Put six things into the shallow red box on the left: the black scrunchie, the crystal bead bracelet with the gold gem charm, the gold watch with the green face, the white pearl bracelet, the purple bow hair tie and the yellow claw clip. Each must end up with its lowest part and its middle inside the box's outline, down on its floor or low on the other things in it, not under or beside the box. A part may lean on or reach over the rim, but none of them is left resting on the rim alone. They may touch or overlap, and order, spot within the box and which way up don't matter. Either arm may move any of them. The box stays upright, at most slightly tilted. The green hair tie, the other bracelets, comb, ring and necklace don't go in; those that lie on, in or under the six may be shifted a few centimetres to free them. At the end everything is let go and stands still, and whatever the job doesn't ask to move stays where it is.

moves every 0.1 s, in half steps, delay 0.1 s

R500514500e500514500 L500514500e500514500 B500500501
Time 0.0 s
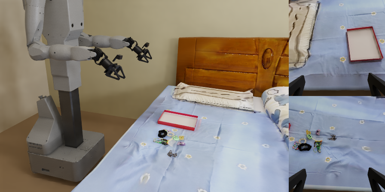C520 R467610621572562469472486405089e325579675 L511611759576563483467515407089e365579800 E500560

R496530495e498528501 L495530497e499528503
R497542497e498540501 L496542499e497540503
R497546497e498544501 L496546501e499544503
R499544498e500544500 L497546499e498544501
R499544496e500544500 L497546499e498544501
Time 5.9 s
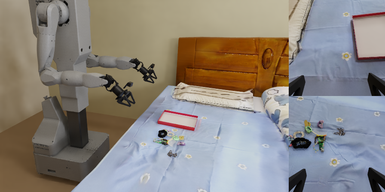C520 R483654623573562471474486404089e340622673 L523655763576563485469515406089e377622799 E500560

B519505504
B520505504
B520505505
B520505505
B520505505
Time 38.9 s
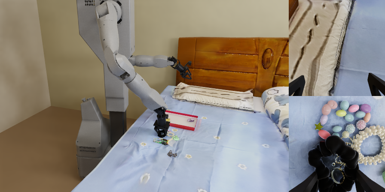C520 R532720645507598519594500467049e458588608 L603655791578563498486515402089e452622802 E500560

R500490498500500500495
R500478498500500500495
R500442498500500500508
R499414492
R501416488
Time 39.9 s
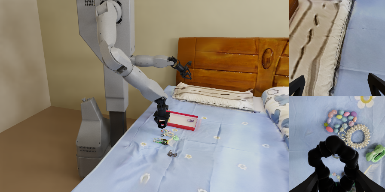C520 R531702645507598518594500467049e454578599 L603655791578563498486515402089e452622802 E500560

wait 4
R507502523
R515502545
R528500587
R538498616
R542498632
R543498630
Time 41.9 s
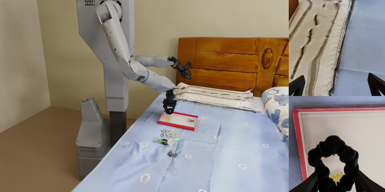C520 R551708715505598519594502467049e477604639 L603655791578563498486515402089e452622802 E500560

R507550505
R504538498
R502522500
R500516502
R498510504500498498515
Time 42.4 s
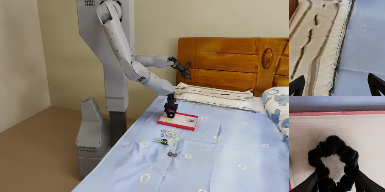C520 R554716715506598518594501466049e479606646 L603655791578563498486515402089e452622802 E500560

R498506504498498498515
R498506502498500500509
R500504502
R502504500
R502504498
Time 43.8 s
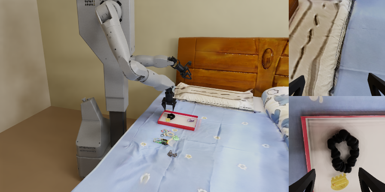C520 R551701716507598518594500466062e475604637 L603655791578563498486515402089e452622802 E500560

R471502391503556494490
R434536385506562499490e356526473
R433542377508570497489e344530488
R446536361507580493495e339528499
R453532342507588491492e336526509
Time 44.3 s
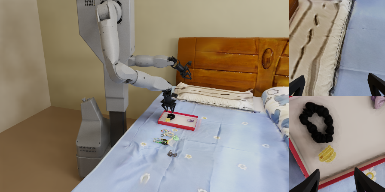C520 R549699697520597517575496434049e456606630 L603655792578563498486515402089e452622802 E500560

R449536321507596491494e333522518
R445538305509604489491e332522530
R434544296509610491494e334522542
R428548295509614491492e343522553
R426548297511614491495e358522563
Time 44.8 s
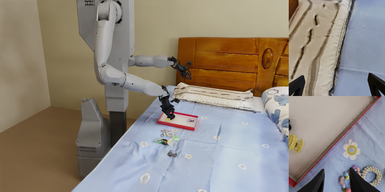C520 R548701674533594510539496408035e437609633 L603655792578563498486515402089e452622802 E500560

R429544319509600493495e384516556
R432540349507584495500e409512549
R440536404504554500500e441508533
R459528475502518504500
R484514520
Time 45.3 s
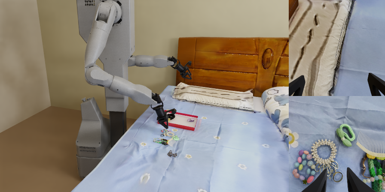C520 R538707644539592492486498401029e419612640 L603655791578563498486515402089e452622802 E500560

R512496513
R512494499
R510494497
R506496499
R506498501
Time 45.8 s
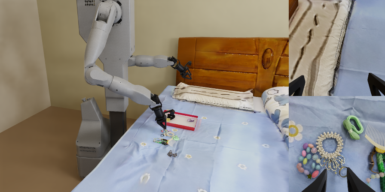C520 R537708647538592494486499401029e418612642 L603655791578563498486515402089e452622802 E500560

R504500500
hold
hold
hold
R513522490
R528540481
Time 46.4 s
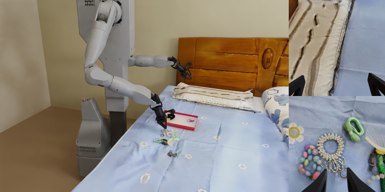C520 R538708647539592495486500401029e420612642 L603655791578563498486515402089e452622802 E500560

R534548480
R533544490
R523540503
R515538506
R513528505
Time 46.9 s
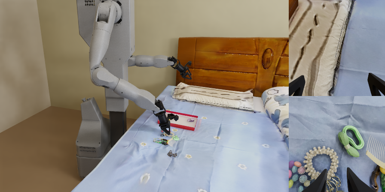C520 R544718644539592495486500401029e429614643 L603655791578563498486515402089e452622802 E500560

R512520501
R508514503498502500495
R504512504498502500495
R503510506500500500492e510502497
R502510502500500500492e507500493
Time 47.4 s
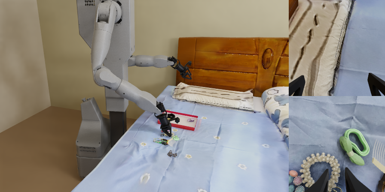C520 R546722644539592495485500401022e432615644 L603655791578563498486515402089e452622802 E500560

R502506498498500500492
R499504492498500500493
R497502494498500500494
R500502496498500500494
R500498498498500500495
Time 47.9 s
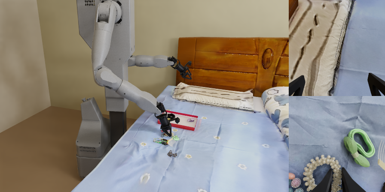C520 R546722645539592495486500401014e433615644 L603655791578563498486515402089e452622802 E500560

R502492496500500500495
R504482496500500500506
R505472493
R505442495
R496420498
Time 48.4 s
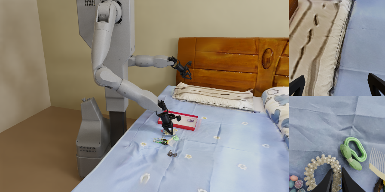C520 R549717644539592494485500401014e432614642 L603655791578563498486515402089e452622802 E500560

R494430501
R492452501
R492480501e491492479
R490500503e496494484
R496504500
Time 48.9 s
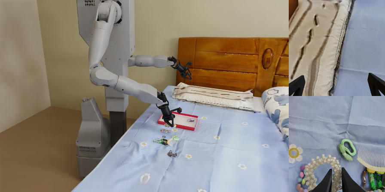C520 R548703644539592494486500401014e427612638 L603655791578563498486515402089e452622802 E500560

hold
hold
R509502521
R517500542500498500500
R534500581
R547498609502494500500
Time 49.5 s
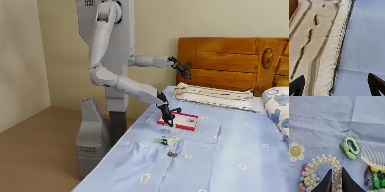C520 R549704647538592493485499401014e429612640 L603655791578563498486515402089e452622802 E500560

R557496624504494500500e554526550
R559494622504494498500e558522550
R562490612
R557492606500498498500
R556494618500496500500
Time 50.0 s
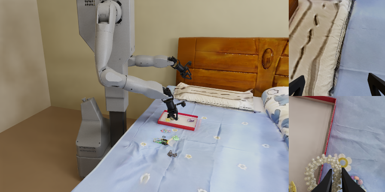C520 R561703674539592495489500401014e440618652 L603655791578563498486515402089e452622802 E500560

R553496625502494500500e564512561
R555500622502494500500e569508558
R560502614502494498500
R556524582
R546544569
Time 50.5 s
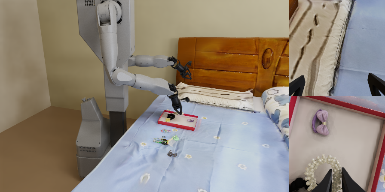C520 R572705701538592497494499400014e454620667 L603655791578563498486515402089e452622802 E500560

R527556539
R516558518
R513542505
R508532497
R508514503
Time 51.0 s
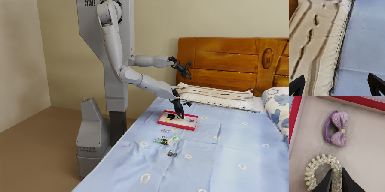C520 R576718707538592497494499400014e465619676 L603655791578563498486515402089e452622802 E500560

R511506507
R507502511502498500515
R503500510502498500515
R503498506500498500510
R502500504
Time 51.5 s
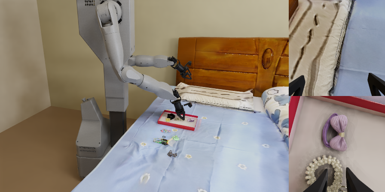C520 R578719707539592497494500400027e466618677 L603655791578563498486515402089e452622802 E500560

R502500504
R502500504
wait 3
R494484503
R486466502
R483428494
R475410479
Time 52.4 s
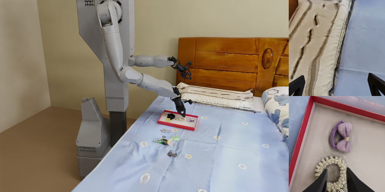C520 R579712710540592498495500400027e464619675 L603655791578563498486515402089e452622802 E500560

R453434441500512502500
R436462415500520500500
R412502402500524502500
R399528397500526504500
R401532399500528504500e411500462
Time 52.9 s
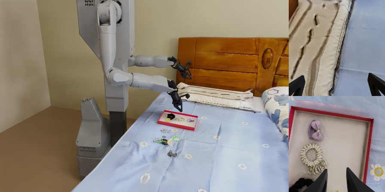C520 R569698693540591493481501402027e446621667 L603655791578563498486515402089e452622802 E500560

R406526402500526504500e416496468
R414520399498526502500
R415520397498528502500
R412522406500526502500
R408524404500526504500
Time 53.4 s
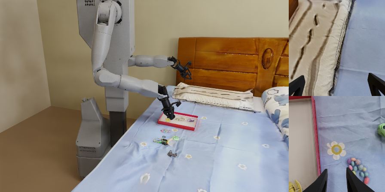C520 R549702669537592484458501409027e427619661 L603655791578563498486515402089e452622802 E500560

R408524402498526504500e428490504
R412520400498528502500e431492512
R415520413500526502500
R419522429502522502500
R437518445502518502500
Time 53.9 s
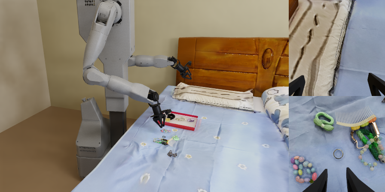C520 R530705643531592475438500421027e412617660 L603655791578563498486515402089e452622802 E500560

R452512453502514502500e472498519
R475508475500508502500e484502520
R488506499
R496506515
R496504504
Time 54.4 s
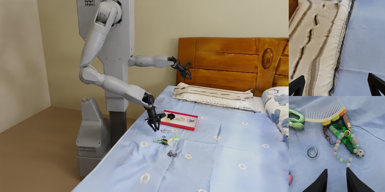C520 R522707635528592473432499427027e407616662 L603655791578563498486515402089e452622802 E500560

R498504500
hold
R496502498
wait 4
R509516493500510498500
R518528486500520498500
R521542487502514500500
R525544493
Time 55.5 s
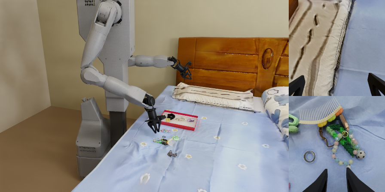C520 R523711634526592471427500432027e410617665 L603655791578563498486515402089e452622802 E500560

R519540488e534512514
R510534485e530510515
R509526493
R510522501
R508514501500500500495
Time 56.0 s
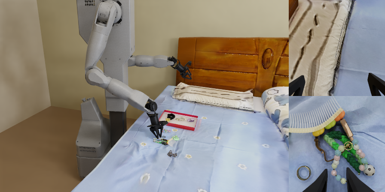C520 R526719631526592472426501433027e417619666 L603655791578563498486515402089e452622802 E500560

R506510499500500500495
R506508501500500500492
R504508502500500500492
R504504502500500498492
R504502502500500498493
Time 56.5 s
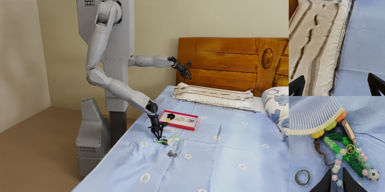C520 R527720630526592472425501433015e419619666 L603655791578563498486515402089e452622802 E500560

R502502502500498500494
R500504502498498500495
R500502502498500500495
R500502500500500500495
R500490502500500500495
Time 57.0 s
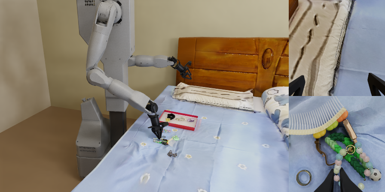C520 R527720631527592471426501433009e419619667 L603655791578563498486515402089e452622802 E500560

R500476500500500500506e489502513
R500440500e474500521
R498414502
R493424505
R493446505
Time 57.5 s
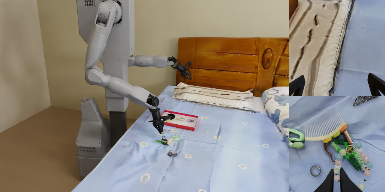C520 R529707630528592471426501433009e416619669 L603655791578563498486515402089e452622802 E500560

R492474503
R492494503e493502513
R492504503e497504512
R494506503
R496504500
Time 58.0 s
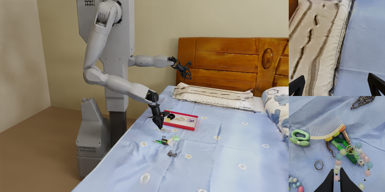C520 R528702631527592471426501433009e413619671 L603655791578563498486515402089e452622802 E500560

R496502498
R496504498
R496504498
hold
hold
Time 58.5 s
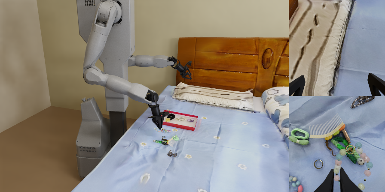C520 R528702631527592472426501433009e413619671 L603655791578563498486515402089e452622802 E500560

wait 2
R513502523500492500500
R524502546500486500500
R542500582500474500500
R554498598500468500500
R567494605502466498500
R568492599500466496500
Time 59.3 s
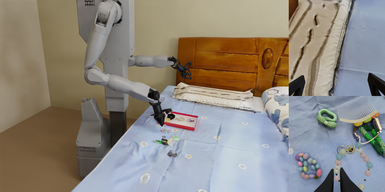C520 R534703650530593478440500420009e415619671 L603655791578563498486515402089e452622802 E500560

R568492597498466498500
R561496593498466500500
R566494601500466498500
R568492601500466496500
R568496597498464498500
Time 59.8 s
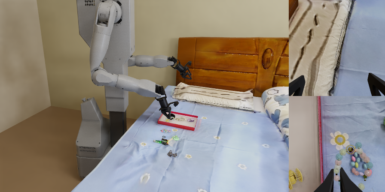C520 R548703677537592489468501405009e425621670 L603655791578563498486515402089e452622802 E500560

R568500595498464498500
R563520575498472498500
R557540558498478498500e583500486
R540556530500490498500e569498490
R532556502
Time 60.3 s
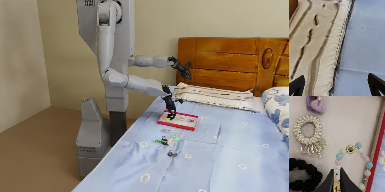C520 R560709700538592498495500400009e441622670 L603655791578563498486515402089e452622802 E500560

R524542485
R511534495
R509518507
R507510511
R511502505500500498515
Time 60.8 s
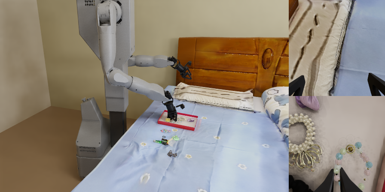C520 R561719698538592498494500400009e448621669 L603655791578563498486515402089e452622802 E500560

R512498501500500498515
R508496501500500498510
R508496501
R506498501
R506498501
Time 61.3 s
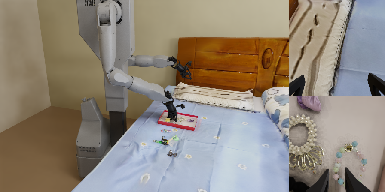C520 R562719698538592498495500400023e448621670 L603655791578563498486515402089e452622802 E500560

R506498501
R504500502
hold
Re505500493
Re505500491
hold
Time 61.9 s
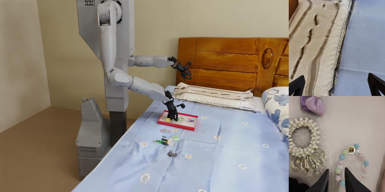C520 R563718700539592498495500400023e449621670 L603655791578563498486515402089e452622802 E500560

R499502490
R499504492
R498504498
hold
hold
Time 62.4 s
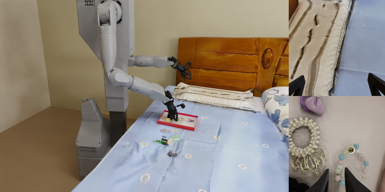C520 R563718699539592498495500400023e449621669 L603655791578563498486515402089e452622802 E500560

hold
R494482499
R486464500
R483428496
R476406487
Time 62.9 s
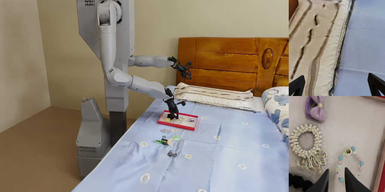C520 R564711699540591497495500400023e447621667 L603655791578563498486515402089e452622802 E500560

R461430446500504502508
R449464411500510502508
R436504383498512504513e440482420
R427524380498512504510e443476412
R433524377498512502513
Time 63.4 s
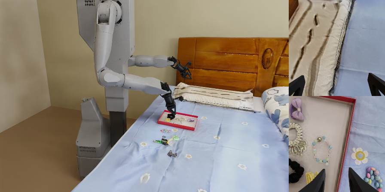C520 R555698682539592496487501401036e434619656 L603655791578563498486515402089e452622802 E500560

R435522379498512502509
R438522386498512502513
R437522393500512502509
R435522393500512502513
R434522387498512502509e457466443
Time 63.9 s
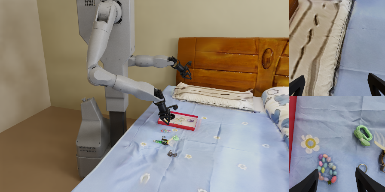C520 R542702652538592491476500403055e422612641 L603655791578563498486515402089e452622802 E500560

R437522391498512502512e461466446
R443520392498510502509
R452518415500508502508
R461516442500506502505
R477510475
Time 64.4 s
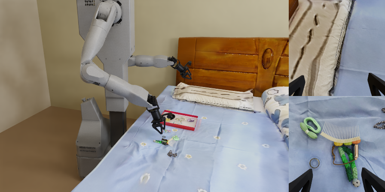C520 R531705627537592486466499406072e415605630 L603655791578563498486515402089e452622802 E500560

R488508499
R495506509
R495506509
R495506507
R497506506
R496504504
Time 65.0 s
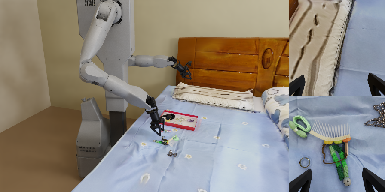C520 R529706624537592485466499406073e414604629 L603655791578563498486515402089e452622802 E500560

R498504502
hold
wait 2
R514520496
R527538491500502500500
R529550491
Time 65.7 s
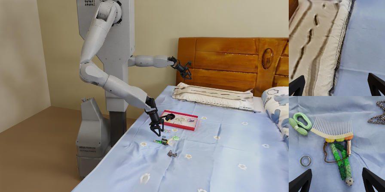C520 R528709625536592487465500406073e415605630 L603655791578563498486515402089e452622802 E500560

R539540489
R531532488
R525528489
R517524492
R514520496
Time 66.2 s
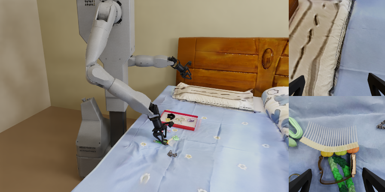C520 R533719623536592486465500407073e423609633 L603655791578563498486515402089e452622802 E500560

R514510496500500498495
R511506495500500498495
R509504495500500500492
R507504495498500500492
R508502497498500500492
